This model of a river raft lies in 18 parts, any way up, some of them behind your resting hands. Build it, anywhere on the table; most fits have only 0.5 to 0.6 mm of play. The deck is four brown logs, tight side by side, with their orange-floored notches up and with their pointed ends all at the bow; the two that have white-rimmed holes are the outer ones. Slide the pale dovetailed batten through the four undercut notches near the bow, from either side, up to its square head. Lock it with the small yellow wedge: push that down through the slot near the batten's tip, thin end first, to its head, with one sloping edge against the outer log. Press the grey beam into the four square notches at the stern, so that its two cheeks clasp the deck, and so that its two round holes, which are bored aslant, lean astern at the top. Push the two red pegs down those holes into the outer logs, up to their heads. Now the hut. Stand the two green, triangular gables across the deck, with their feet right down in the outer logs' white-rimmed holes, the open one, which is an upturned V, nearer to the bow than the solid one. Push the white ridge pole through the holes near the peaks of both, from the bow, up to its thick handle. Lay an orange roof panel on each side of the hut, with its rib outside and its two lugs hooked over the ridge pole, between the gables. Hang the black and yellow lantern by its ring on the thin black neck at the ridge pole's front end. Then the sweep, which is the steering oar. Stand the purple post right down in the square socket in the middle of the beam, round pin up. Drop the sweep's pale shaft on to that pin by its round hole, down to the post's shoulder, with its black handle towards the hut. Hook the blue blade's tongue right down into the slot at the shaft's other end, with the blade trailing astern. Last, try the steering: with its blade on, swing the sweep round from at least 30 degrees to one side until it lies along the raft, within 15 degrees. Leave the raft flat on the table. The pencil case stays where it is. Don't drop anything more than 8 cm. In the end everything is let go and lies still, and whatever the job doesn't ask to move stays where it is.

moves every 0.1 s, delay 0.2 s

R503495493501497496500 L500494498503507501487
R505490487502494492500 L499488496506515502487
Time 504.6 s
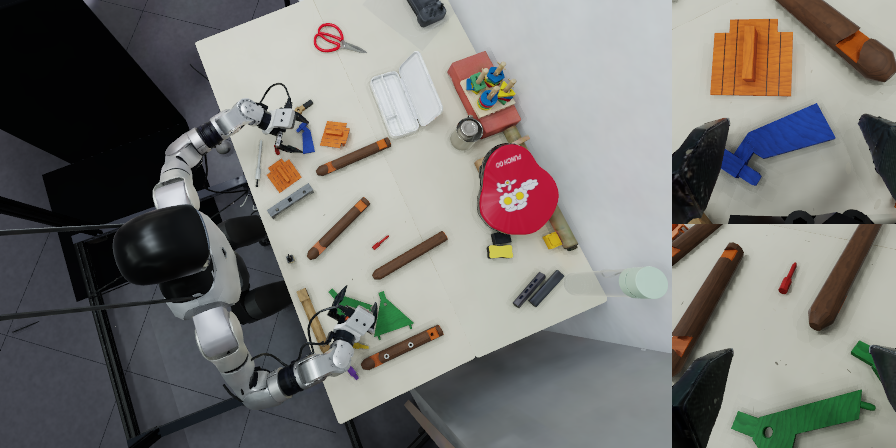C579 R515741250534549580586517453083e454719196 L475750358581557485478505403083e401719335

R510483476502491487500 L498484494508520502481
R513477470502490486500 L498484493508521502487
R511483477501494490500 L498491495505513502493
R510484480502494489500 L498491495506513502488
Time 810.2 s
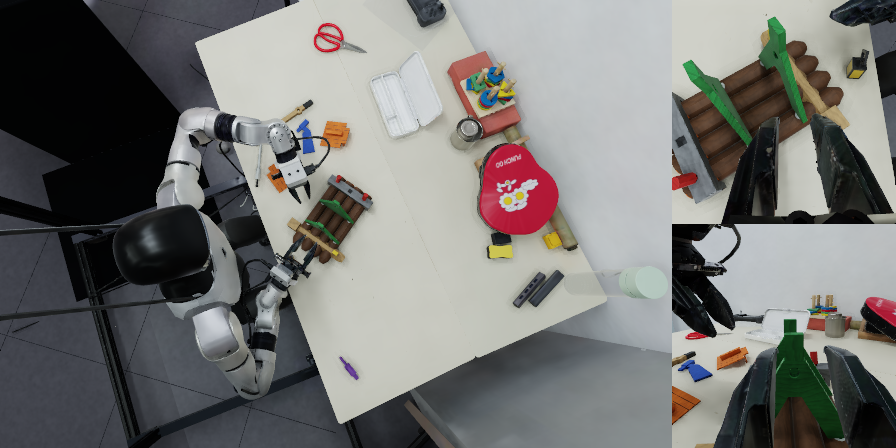C579 R483726283556476579581499442029e451725200 L477727306529565430407501463020e416700344

R497500500
R498501500
hold
hold
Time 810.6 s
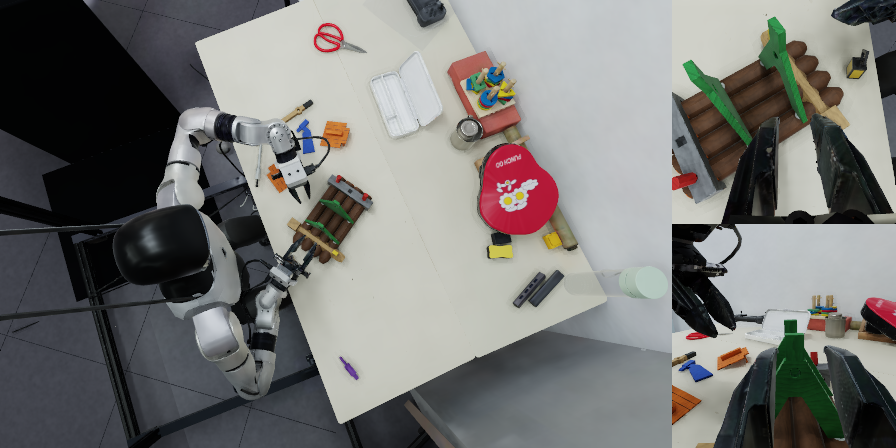C579 R483726283556475579582498442029e451724200 L477727306529565430407501463020e416700344

hold
R507501491495498502500 L499498504502492499513
R514502481489495505500 L497496509504484498513
R524502473488495507500 L496494511504482498510
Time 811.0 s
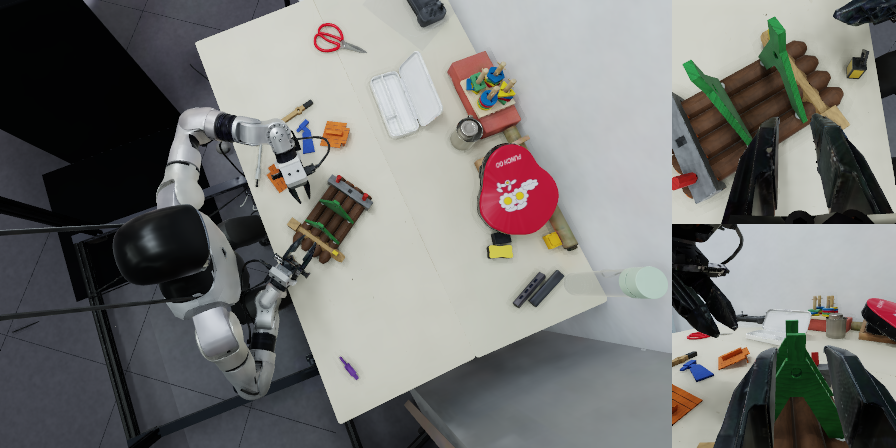C579 R482726282554476580582497443029e453721198 L477728306531566431408501460026e415699344

R527500471490495508500 L498492511503484497500
R529499470492496507500 L499492511502485497500
R530498469493496506500 L498494514503485498500
R532497469494497506500 L498494514503486498500
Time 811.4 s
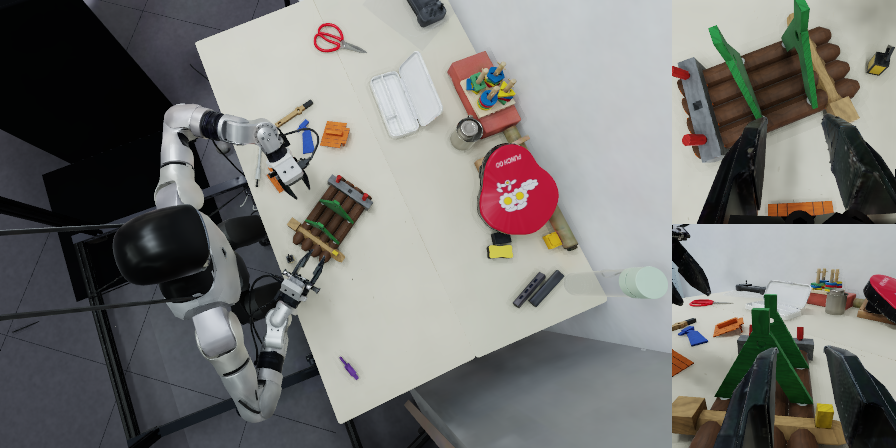C579 R490729272549495587587493451029e457709191 L476727311545569443419505442035e408695344

R534499467494498505500 L498494516503486498500
R526497476496500503500 L499495511502490498500
R527497475496500502500 L498495511503498499500
R528498473495498502500 L495497513505505501500
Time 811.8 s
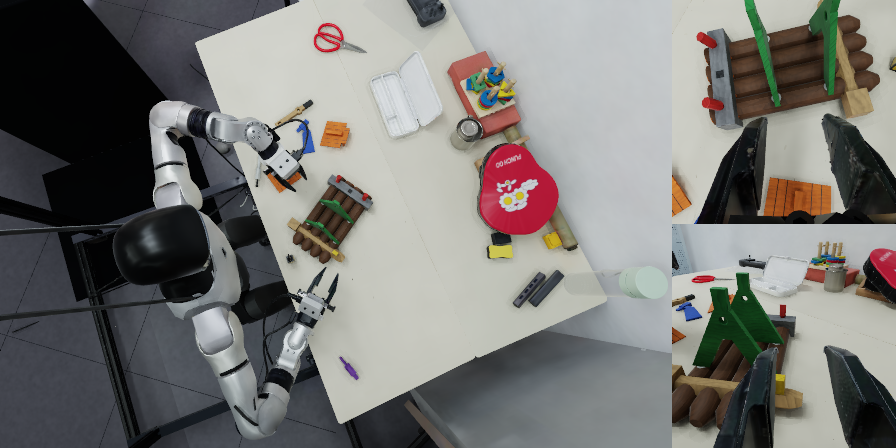C579 R498730262544506590590496456029e460697188 L474727316554571454429508430035e404691343

R535498465492498502500 L492500518507509503500
R528497474495500502500 L495500516506507502500
R529497473494500502500 L491503515506508503500
R530498471493498503500 L487505515507509504500
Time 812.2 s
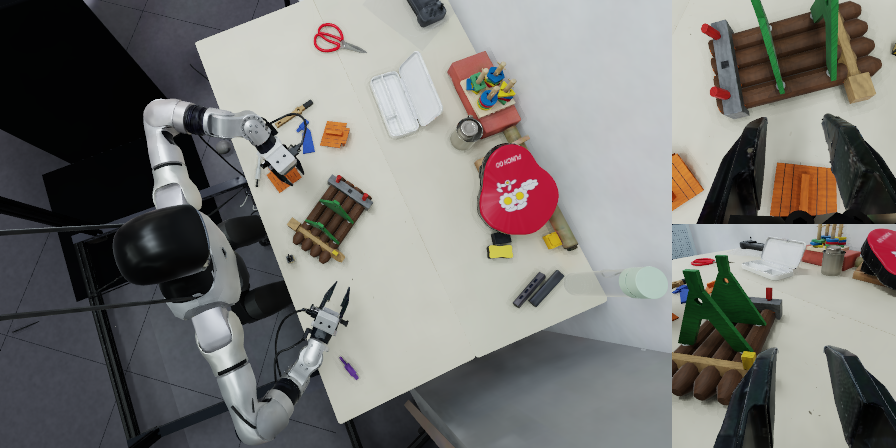C579 R505730254539515591592496461029e461692188 L473726320549574453424510436035e402689343

R536498464490498503500 L485505518508511504500
R529497472493500502500 L491501513506509502500
R529497471491499502500 L485504514507511503500
R530496468488496504500 L476508516509514505500
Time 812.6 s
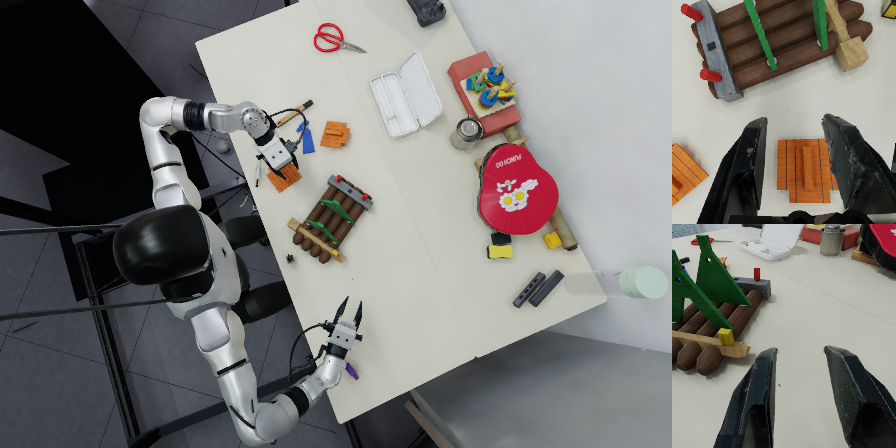C579 R512732245533525591594498466029e463690189 L468727324540579453416510446035e401686342

R529495471489498503500 L479506515508512504500
R519495481494501502500 L481503513509514501500
R511493491499503499500 L475506513510516501500
R510491496501503497500 L479506512509513501500
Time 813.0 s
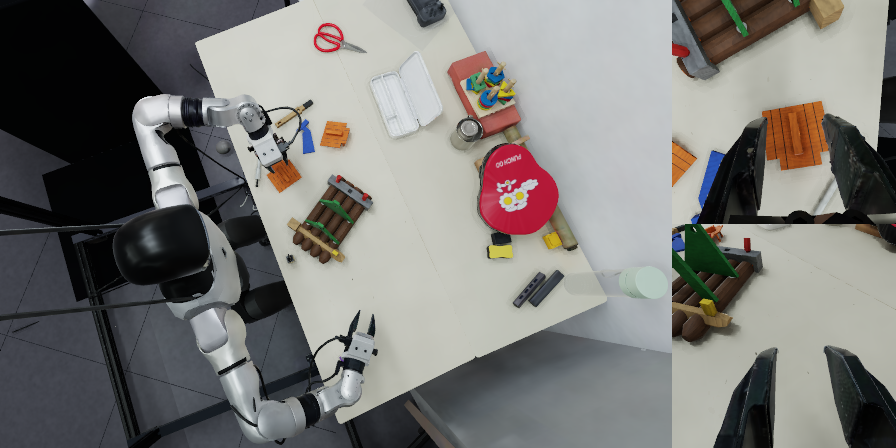C579 R517734238525538589596500473029e465689190 L460731328528584454409508459035e399685341

R510490497501503497500 L481506512510514500500
R510490497501503497500 L474512511511515504500
R510490497501503497500 L476514509508512504500
R509492497501503497500 L480514508509512504500
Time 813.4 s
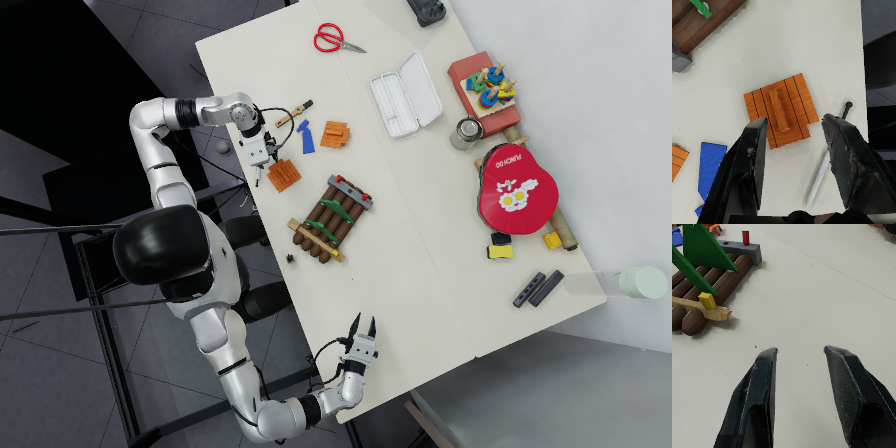C579 R517733238525538589596500473029e465689190 L450735331517589458403507476035e395688341

R506494498 L483516506508512503500e498492499
R504496498 L481519505507512505500e499490499
R502498499 L488512504505509503500
L494510503504507501500
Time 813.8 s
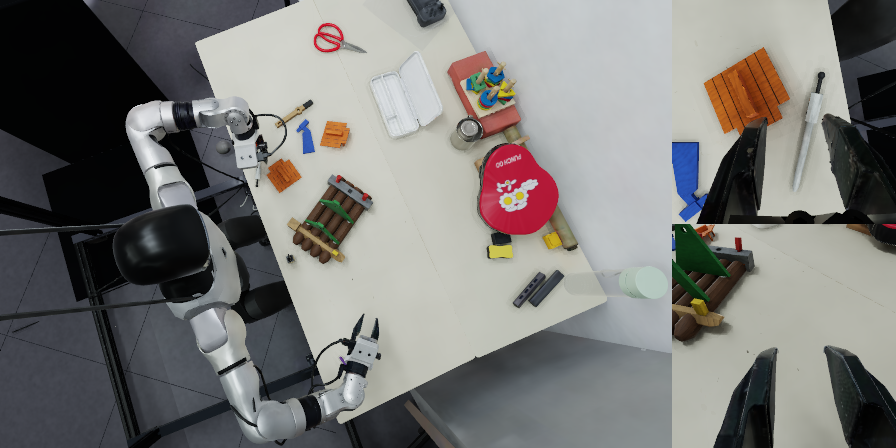C579 R520732237528537588595498470029e465689190 L443741333506593465401503490035e393689340

L493513502503505502500
L493514502503505503500
L494512501502504503500e507490501
L493511501502503503500e507489501
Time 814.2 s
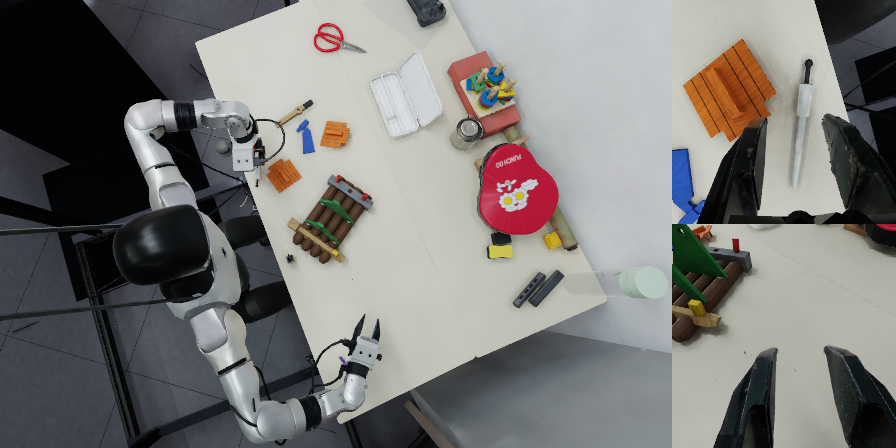C579 R520731237529537588595498470029e465689190 L442744334504595469400504498035e394687340

L493511501501503503500
L495511501501503502500
L495509501501502502500
L494507500e501500500
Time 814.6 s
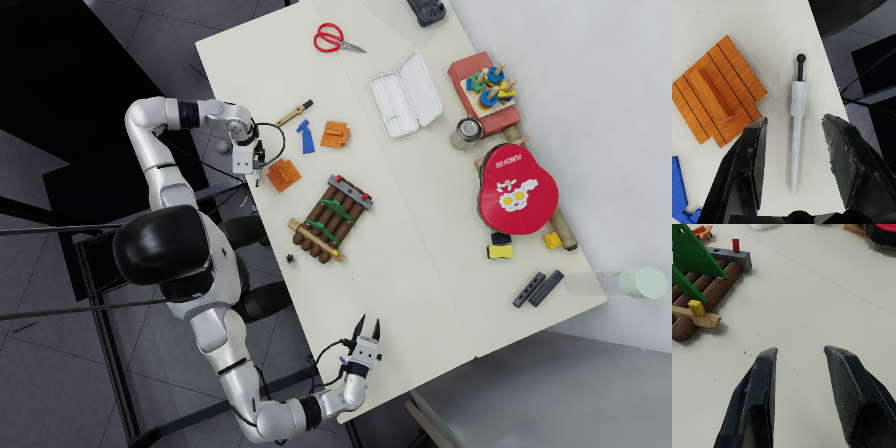C579 R520731237529537588595498470029e465689190 L441747335501596472400502503035e396684340

L495505500
L496503500
L496503500
L496502500
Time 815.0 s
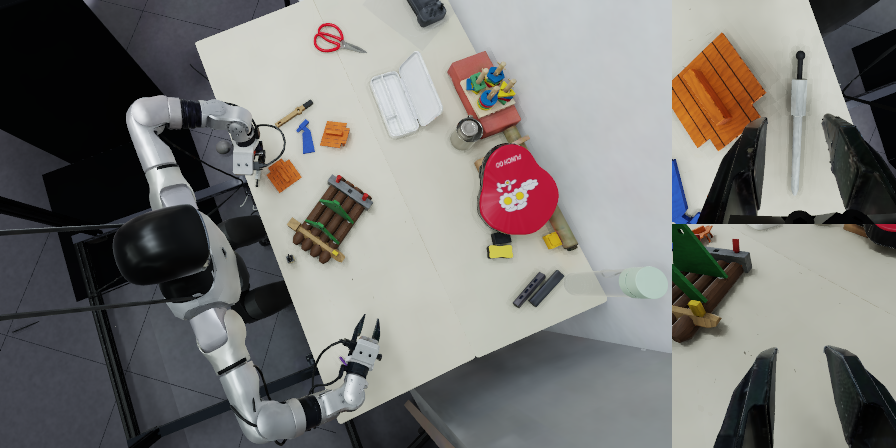C579 R520731237529537588595498470029e465689190 L440748335501596472400502504035e397683341

L496502500
L498501500
hold
hold
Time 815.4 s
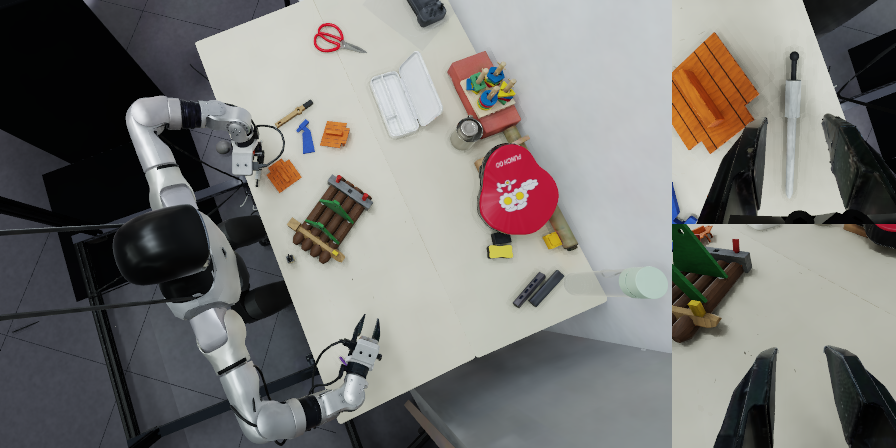C579 R520731237529537588595498470029e465689190 L439749335500596471400501503035e397683341

hold
hold
L500512498500502500489
L501523496500503500489
L495531494500502503493
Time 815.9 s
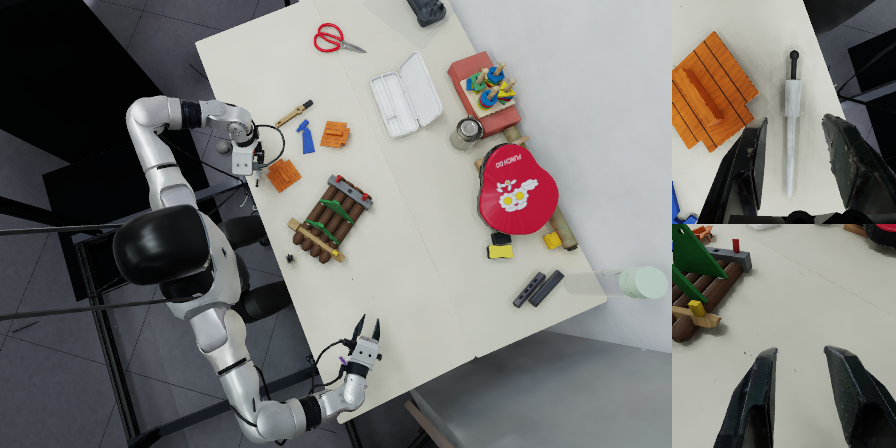C579 R520731237529537588595498470029e465689190 L441749335501596472400502504031e397685341

L485534493499500507500
L490523498501500505500
L495516498
L497508500500500501475
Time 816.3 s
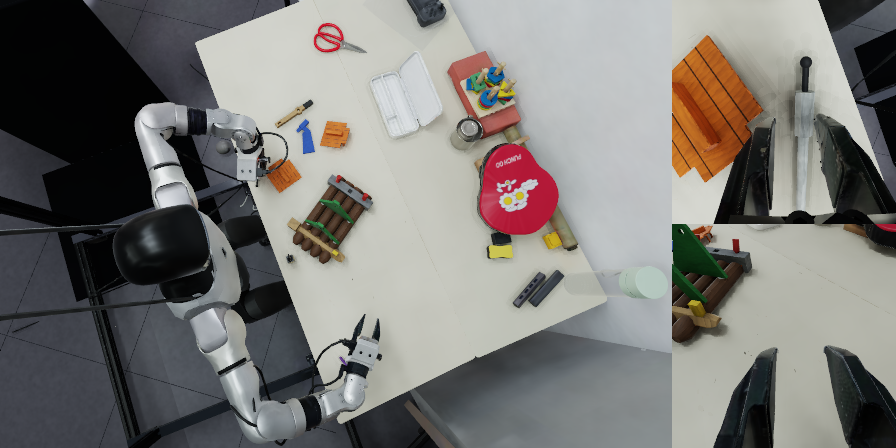C579 R520731237529537588595498470029e465689190 L440758333500596471400502506025e397692342

L497504500500500501475
L498501499500500501488
L498501499500500501488
L498501499500500501488
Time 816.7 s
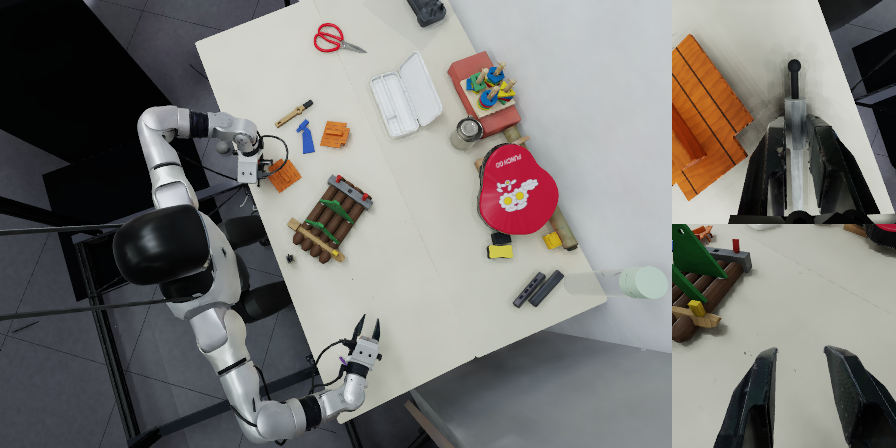C579 R520731237529537588595498470029e465689190 L440760333499596472400501505012e397694342

L498497499
L498493499
L500482499
L504472497
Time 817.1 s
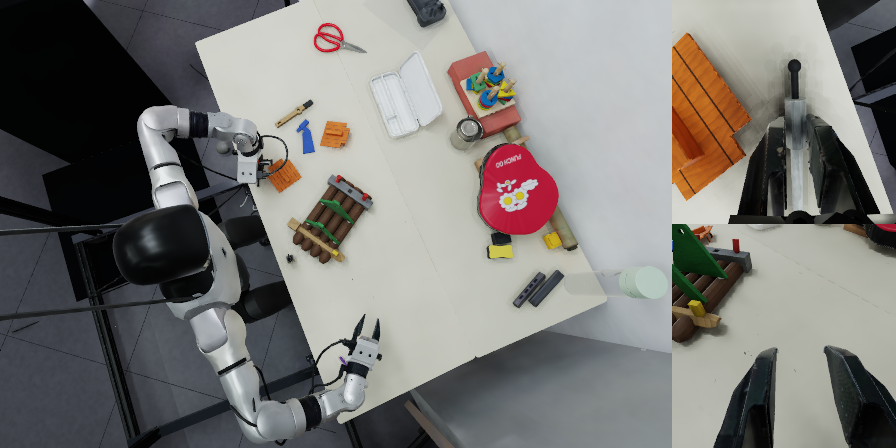C579 R520731237529537588595498470029e465689190 L439759333497596473400499505012e397692342

L505478497
L507488495498501496490
L507495495498500496490
L504497497
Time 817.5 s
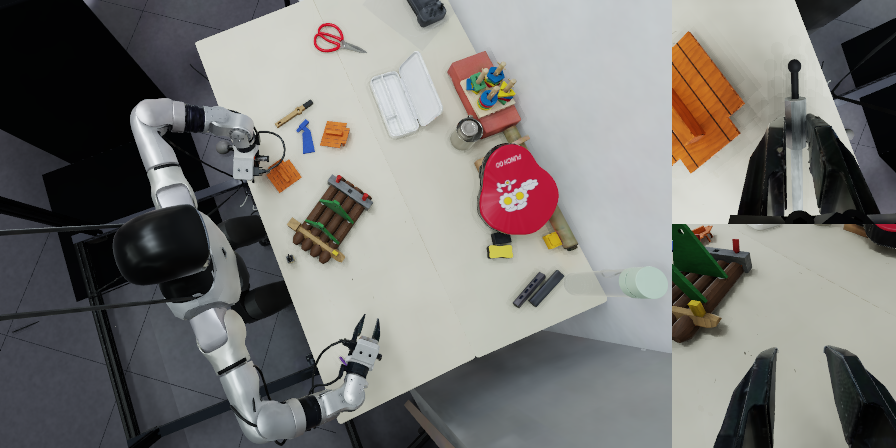C579 R520731237529537588595498470029e465689190 L439753334497596473400499505012e398686341

L504497498
L503498499
L501499499
L502499499
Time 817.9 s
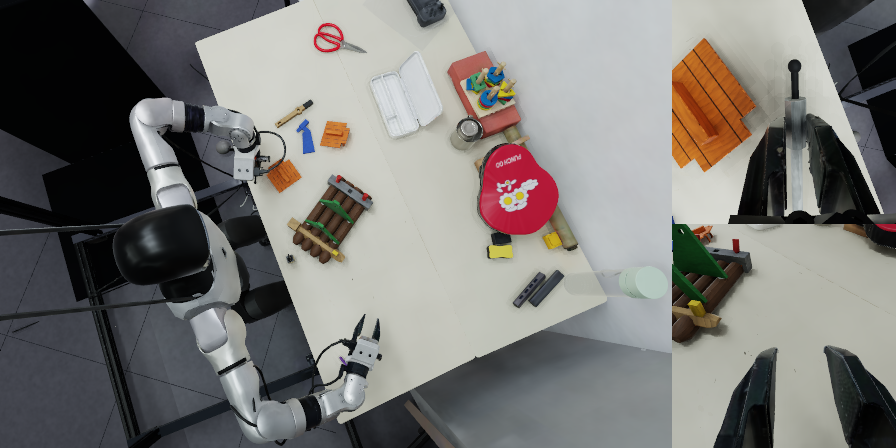C579 R520731237529537588595498470029e465689190 L439753333498596473400500505012e398685341

hold
hold
hold
hold
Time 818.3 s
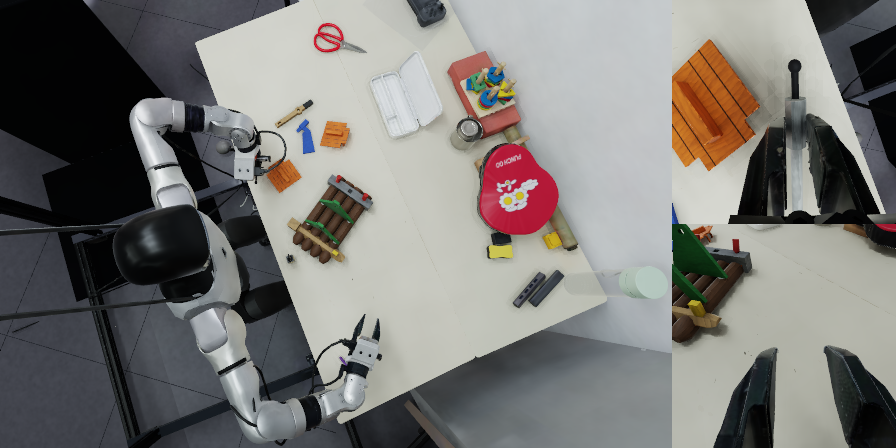C579 R520731237529537588595498470029e465690190 L440752333499596473400501505012e398685341

R492501507505495500500 L502493493499503501490
R484502513510490499500 L504486486500506501490
R477503518513488499500 L508483474500509500490
R476502519512489498500 L511484467501510499490
R476502519511490498500 L512487463500509499490
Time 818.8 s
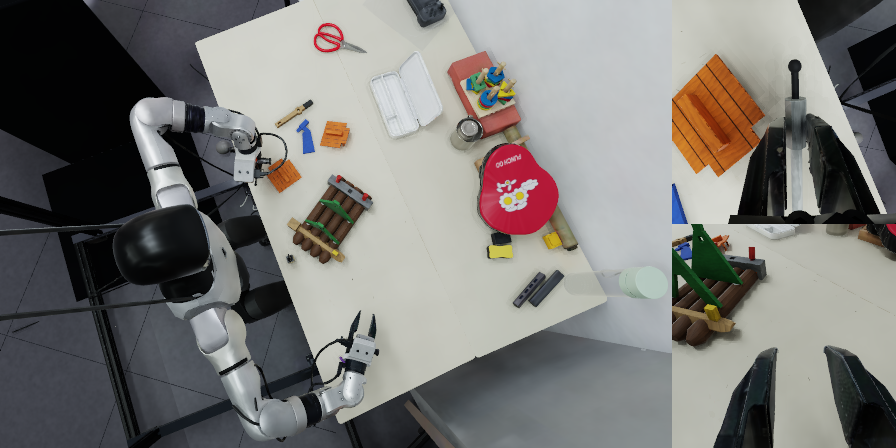C579 R515732241521528594598500478029e465693190 L441749329496596473401499511012e399686342

R474503521510490499500 L507493463500508503490
R471504522510490499500 L506496464501507503490
R469505523509489499500 L506497463502507503490
R477504516506492499500 L500500478503504504490e521509503
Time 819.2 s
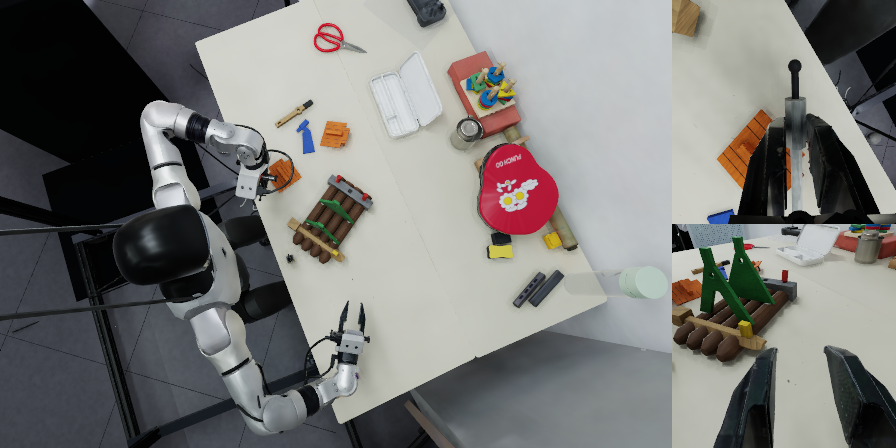C579 R508733248511515598599501488029e464698191 L448743315497596471403504523012e403692343

R478504516506492499500 L503500477502504503490e527507502
R476505517507491500500 L504500473502504503490
R472506521509490500500 L508498460499506502490
R479505513506492500500 L504500477502503502490
